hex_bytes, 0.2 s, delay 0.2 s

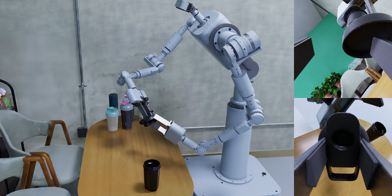R 5 727 1688, 45 62 -64, -57 -35 -75, 42. L 45 732 1628, -83 -46 31, -17 75 65, 88. Camera 985, 0 34 94, 100 0 0

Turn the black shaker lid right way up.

800800800800800800FFF7F780B7EE80080080001E
